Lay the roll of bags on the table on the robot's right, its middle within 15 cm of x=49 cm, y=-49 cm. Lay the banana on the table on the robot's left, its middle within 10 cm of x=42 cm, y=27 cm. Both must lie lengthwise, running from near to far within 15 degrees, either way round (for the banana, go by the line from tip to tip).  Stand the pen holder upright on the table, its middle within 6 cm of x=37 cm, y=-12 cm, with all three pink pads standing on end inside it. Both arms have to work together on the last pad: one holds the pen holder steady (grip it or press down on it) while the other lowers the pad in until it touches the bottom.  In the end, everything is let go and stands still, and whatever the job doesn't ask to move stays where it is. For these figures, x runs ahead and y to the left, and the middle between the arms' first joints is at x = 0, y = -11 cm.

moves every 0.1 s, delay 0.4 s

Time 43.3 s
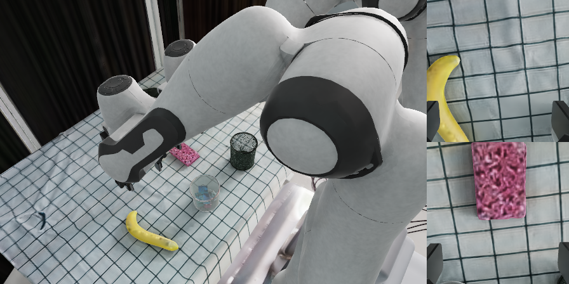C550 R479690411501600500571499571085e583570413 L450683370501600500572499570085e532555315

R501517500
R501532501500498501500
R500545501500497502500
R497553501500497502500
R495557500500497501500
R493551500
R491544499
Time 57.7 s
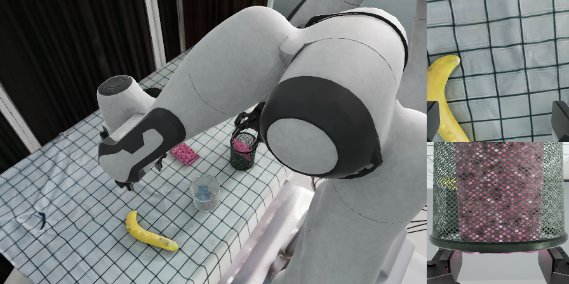C550 R519690410440521423579500438056e605569440 L450683370501600500572499569085e532555315

R500499500500500500529
R500499500500500500521
R500499500500500500512
hold
hold
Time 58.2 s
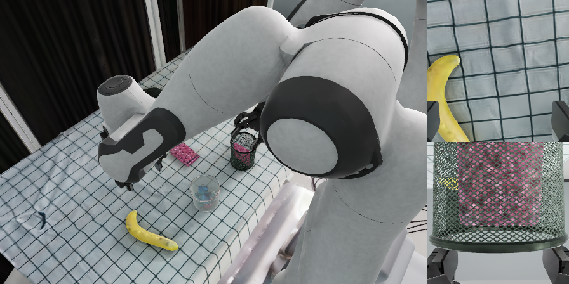C550 R519690410440521423579500438068e605569440 L450683370501600500572499569085e532555315

hold
hold
hold
hold
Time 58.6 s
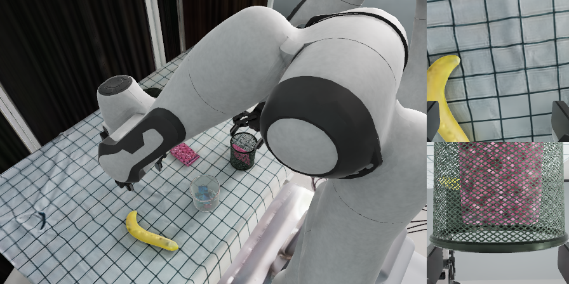C550 R519690409440521423579500438085e606568440 L450683370501600500572499569085e532555315

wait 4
R499488500502498500500
R497476500505496500500
R482471501515488500500
R468470501524481501500
R456478501533474501500
R448487499538470502500
R446496497540468502500
R447502498540468502500
R450510500539468503500
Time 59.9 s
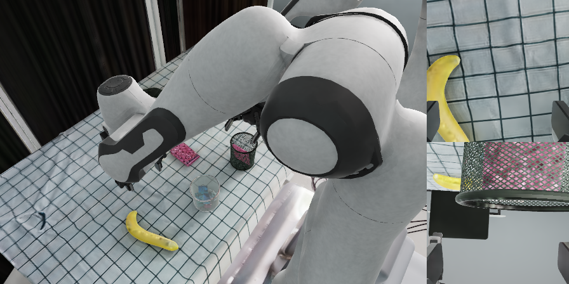C550 R514685411450531420586509450085e606565434 L450683370501600500572499569085e532555315

R452517502538468503500
R455528503536468502500
R458538503536468502500
R463549503536467501500
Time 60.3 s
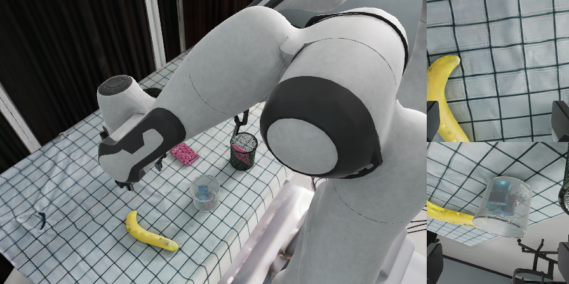C550 R499682410476565428596525490085e600563426 L450683370501600500572499569085e532555315

R468557503536467501500
R477561502533470500500
R483563502531473500500
R490559503522481500500
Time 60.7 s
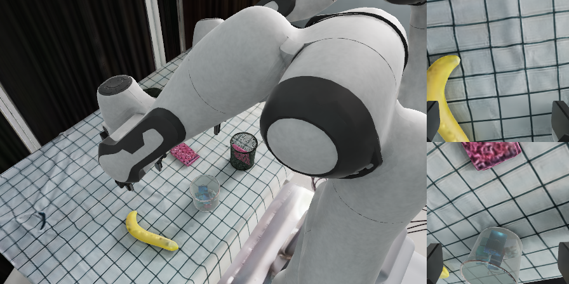C550 R487686411493590457591523534085e591567421 L450683370501600500572499569085e532555315

R494554503514487499500
R497543505507493499500
R498534507504497499500
R498522507
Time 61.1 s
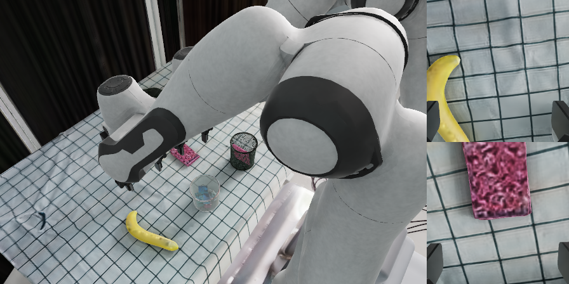C550 R480702411500600491576506565085e580574417 L450683370501600500572499569085e532555315

R498513505
R498508503
R499506501
R500507501
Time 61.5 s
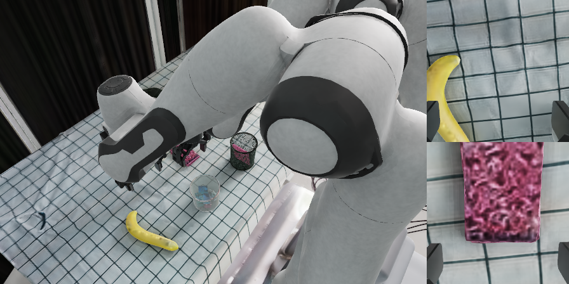C550 R480714411500600499570501571085e573579415 L450683370501600500572499569085e532555315

R501507501
R501507500
R500505500
R500503500
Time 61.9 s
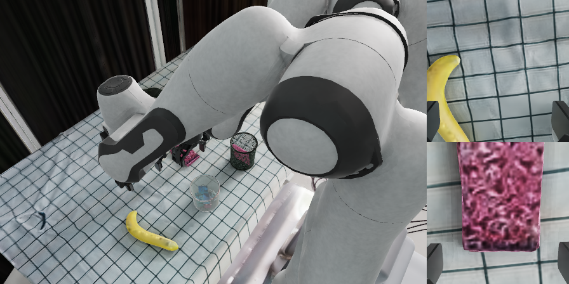C550 R479714412500600499570501571085e572581415 L450683370501600500572499569085e532555315

hold
hold
hold
hold
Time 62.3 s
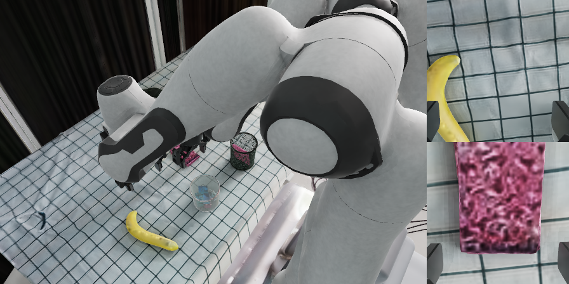C550 R479716412501600500570499572085e572581414 L450683370501600500572499569085e532555315

hold
hold
R501499500500500500460
R501498500500500500460
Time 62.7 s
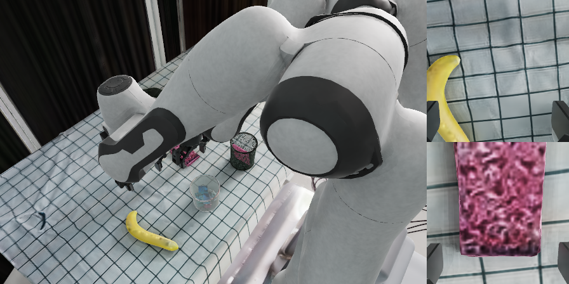C550 R479716412501600500570499572085e571582414 L450683370501600500572499569085e532555315

R501498500500500500460
R501498500500500500460
R501498500500500500460
R501498500500500500460
R501499500500500500460
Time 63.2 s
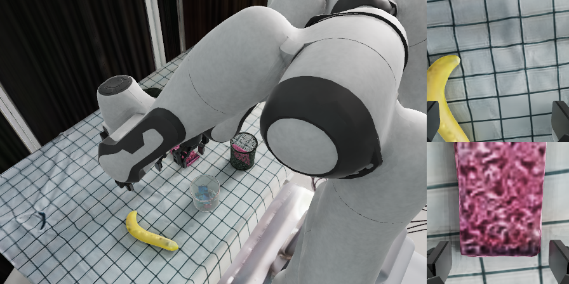C550 R479716412501600500570499572067e571582414 L450683370501600500572499569085e532555315

R501499500500500500460
hold
hold
R501486500497502500490
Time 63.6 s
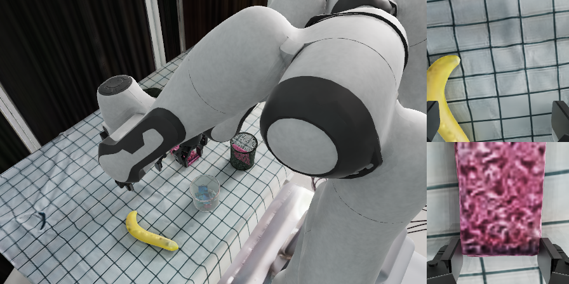C550 R479716412501600500570499572055e572581414 L450683370501600500572499569085e532555315

R501474499495504500490
R503453498486511499490
R506436497478518498490
R509426497470522498490
R511423498466524498490
R514427497464525499490
R516432494464525499490
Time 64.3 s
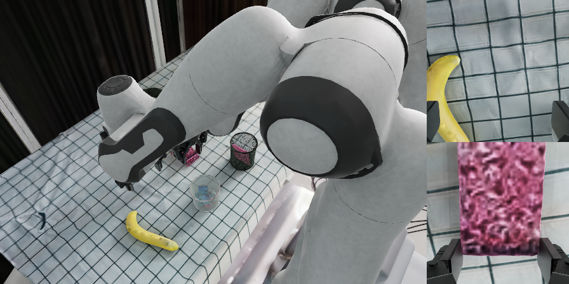C550 R478710412500600494575504566055e575579416 L450683370501600500572499569085e532555315

R520438492463525499490 L505502511
R524441490463525500490 L509504521
R532446490464526500490 L516507540
R538449491464527501490 L521511556
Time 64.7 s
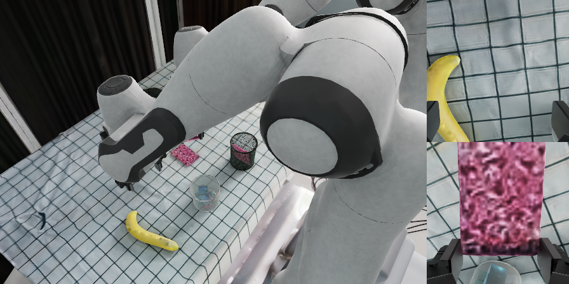C550 R479688413496593463590519538055e585571422 L450683370501600500572499569085e532555316

R549459492465527501490 L525516570500500500500
R557468492466528501490 L527520578
R566481493467528501490 L526522582500499500500
R571490494467529501490 L525524583
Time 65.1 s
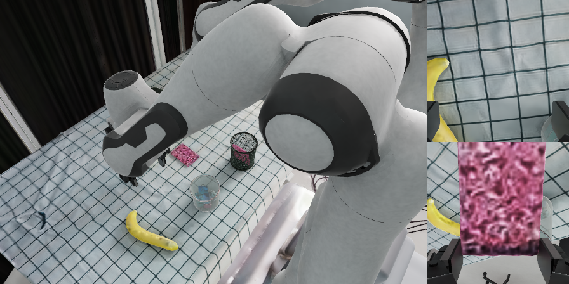C550 R485671413483573434597524502055e596565424 L454683375501600500572499570085e531555317

R569502495471527502490 L521523576
R563510498474526502490 L518522569
R544515498481521503490 L512519554
R527516499486516504490 L507516541
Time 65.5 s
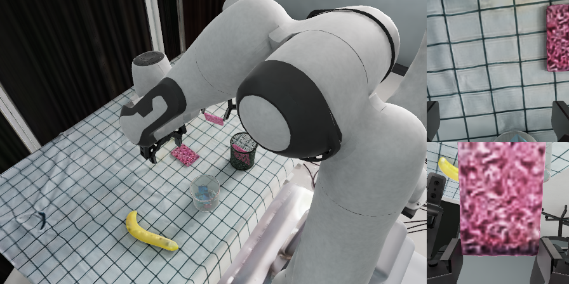C550 R500662412463546419593515466055e607559420 L463686397500600499572501570085e528557323

R511508500493510505490 L502513525
R500500501496506505490 L498510514
R494495503498504505490 L497508507
R493494504499504506490 L498507504
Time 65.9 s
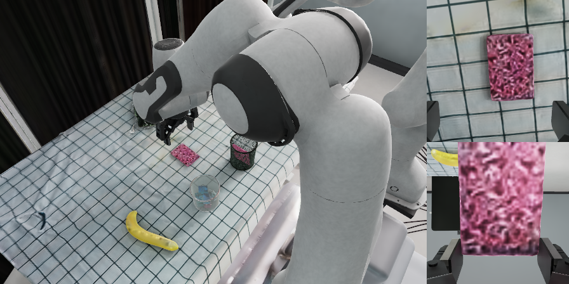C550 R519668411446527420583500444055e613556417 L470690415499600500571500570085e523562331

R493494504499504505490 L498506503
R493494503499504505490 L498506503
R496495502499503504490 L499506503
R498498501499502503490 L499505503
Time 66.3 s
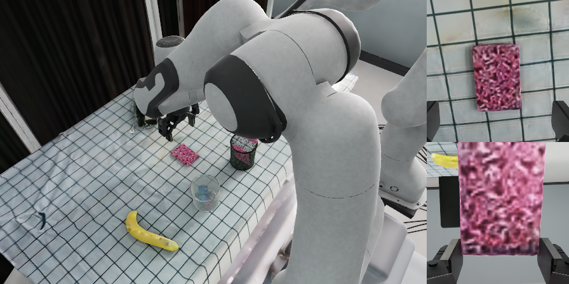C550 R522670410443524422580497440055e613556418 L471691419500600500571500570085e520564334

L500503502
hold
hold
hold
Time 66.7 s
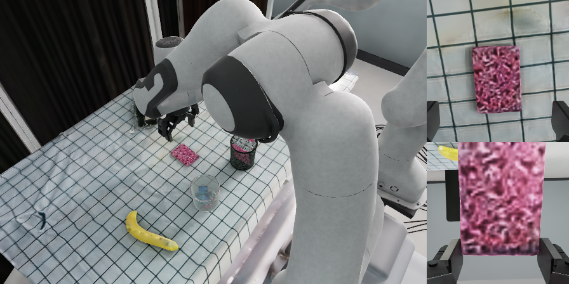C550 R520669411440522423579499438055e613556418 L470692420500600500571500570085e520564335

hold
hold
hold
hold
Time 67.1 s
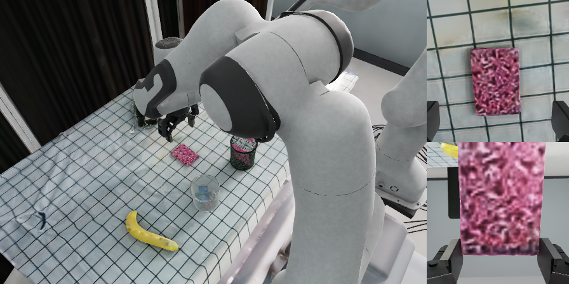C550 R520669411439521424578500438055e613556419 L470693421501600500571500570085e519565335

hold
R499501501
R498502501
R497505502
R496507502
R496510502
R496511503
R496513503
R496514503
R496515503
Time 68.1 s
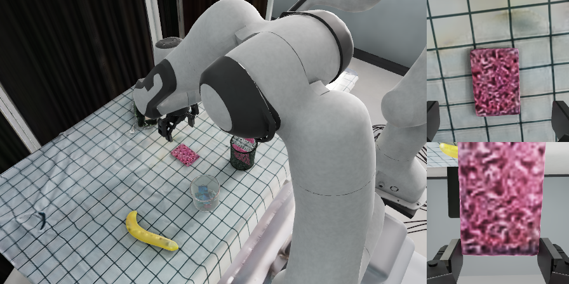C550 R520670410439520423578499438055e613557420 L470693421500600500571500570085e519565335

R496513503
R496513503
R496514503503499499490
R497515503503499499490
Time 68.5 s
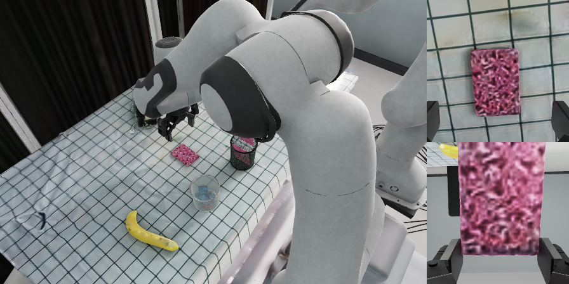C550 R520672410439519423578499437055e612558423 L470693421500600500571500570085e519565335

R497516502503499499490
R497517502502499498490
R497514501502499498490
R497514501503498498490
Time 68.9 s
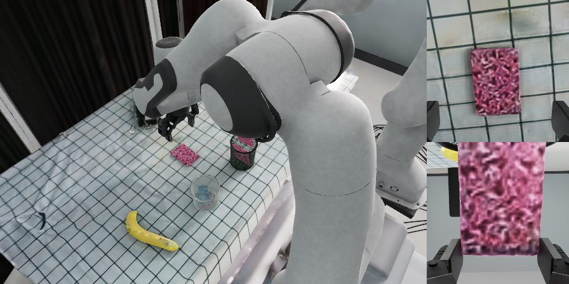C550 R520674411438518424578500437055e611559425 L470693420500600500571500570085e519565335

R497515501503498498490
R497516501503498498490
R498517501503498498490
R498517501503498498490
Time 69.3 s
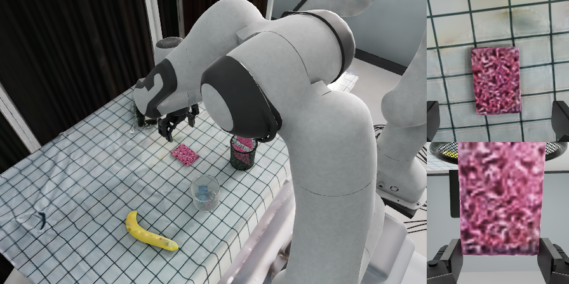C550 R520677411438518424577499437055e610561428 L471693420500600500571500570085e519565335

R498515500503498498490
R498515500503498498490
R498516500503497498490
R498517500503497498490
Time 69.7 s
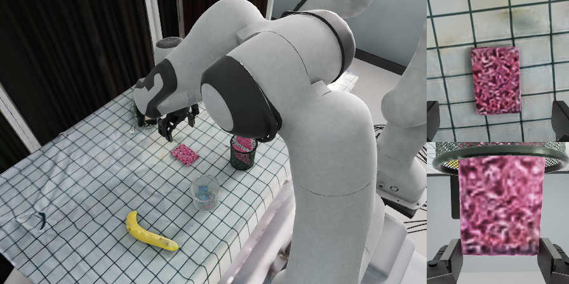C550 R520679411437518424577499436055e609562430 L471693420500600500571500570085e519565335

R498518500503497498490
R498518500503497498490
R498516500503497498490
R499516499503497498490
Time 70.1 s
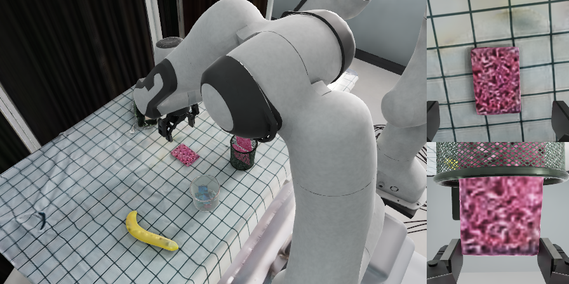C550 R520681411437518424577499436055e608563433 L471693420500600500571500570085e519565335

R500516499503497498490
R501517499503497498490
R501517499503497498490
R501518499504497498490
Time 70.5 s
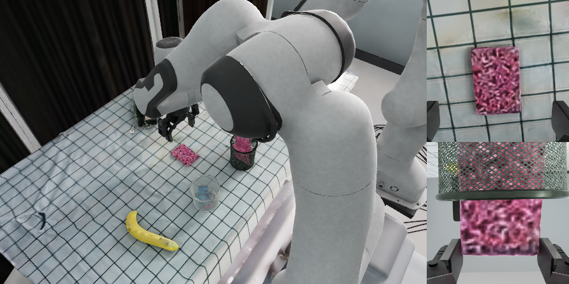C550 R519684411437518424577499436055e607565435 L471693420500600500571500570085e519565335

R500516499504497498490
R500513499503496498490
R499510499503496498490
R499508500503496498490
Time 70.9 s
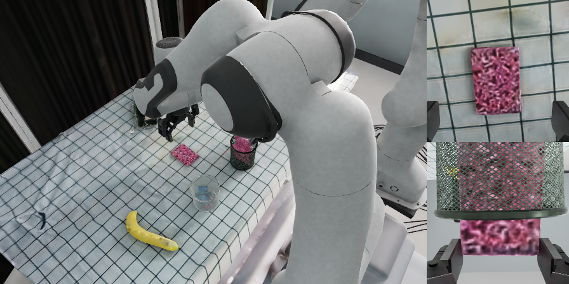C550 R520687411437517425576499436055e606567437 L471693420500600500571500570085e519565335

R500508500504496498490
R500508499504496498490
R500506499503497498490
R500504499
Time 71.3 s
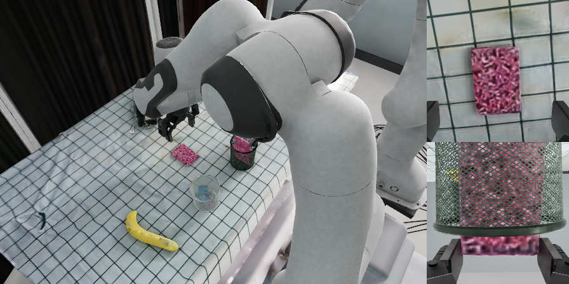C550 R520688411437517425576499436055e605568438 L471693420500600500571500570085e519565335

R500502500
hold
hold
hold
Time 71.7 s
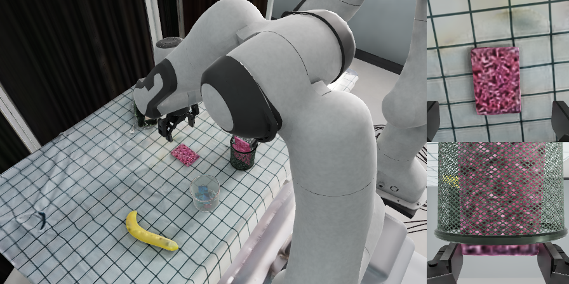C550 R520690411439520424578501438055e604568438 L471693420500600500571500570085e519565335

hold
hold
hold
R500499500500500500530
R500499500500500500530
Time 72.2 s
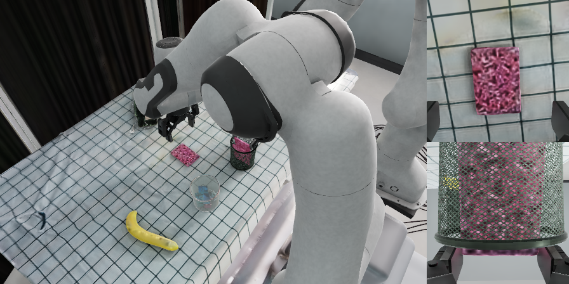C550 R520690411439521423579500438055e604568438 L471693420500600500571500570085e519565335

R500499500500500500530
R500499500500500500522
R501489500502499501513 L497508503500498500500
R501479500503498502505 L494516505
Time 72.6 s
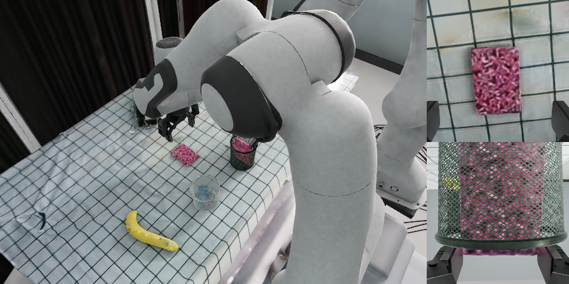C550 R520690411439521423578500438059e604568438 L471693420500600500571500570085e519565335

R503469502512492507500 L490531509500497500500
R506459503520486511500 L487544513500496500500
R509455505528481515500 L487553515500496500500
R511454506533478518500 L489556515500497500500
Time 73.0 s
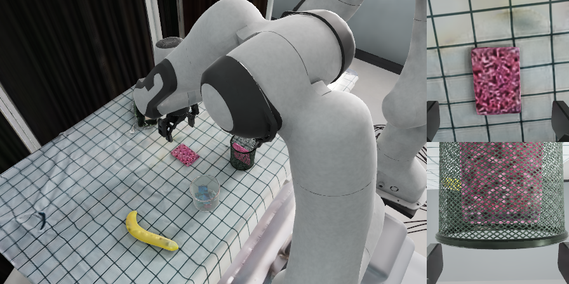C550 R520690411440521423579500438085e604567437 L470693420500600500570500571085e519565335

R514457506536476520500 L492550513
R516460506537475521500 L493543511
R517464506537475521500 L494531510
R517467506537475520500 L494523509
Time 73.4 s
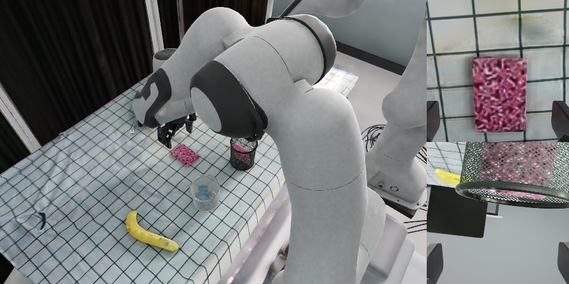C550 R520682414448531420585518451085e608562429 L468703421501600500567500574085e515569339

R517470507537475520500 L494514508
R518472507537475520500 L494508508
R519472509538475520500 L494505507
R521473509538475520500 L495504507
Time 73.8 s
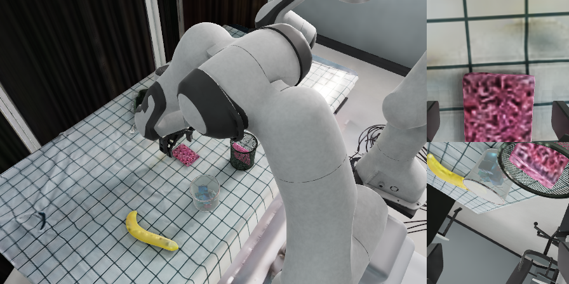C550 R523671418460550423587547485085e615555413 L468715422501600500566499575085e510576344

R522474509535477518500 L496505506
R522475508532480516500 L496505505
R521480507525484513500 L497505504
R519485505520488510500 L498504503
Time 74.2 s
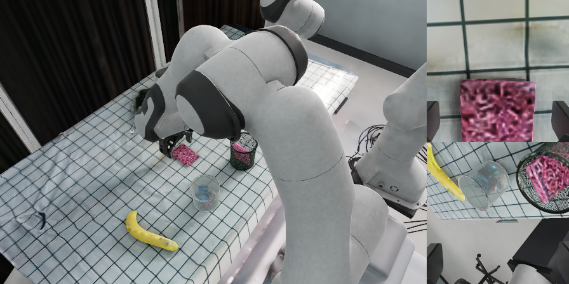C550 R525662422466568435574562525085e622552398 L467716422501600500566499575085e509577346

R516493503512492507500 L498503502
R513499500507495504500
R511503499504497503500
R509505498502498502500
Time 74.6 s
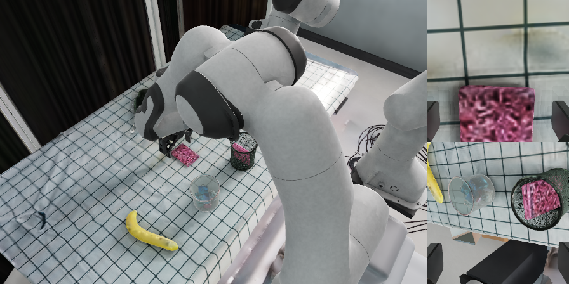C550 R528653425466580450557560556085e630553384 L467717423500600500567500575085e509578346

R508505498502498502500
R507504497 L501499499
R506503497 L501499499
R504501498 L501499499
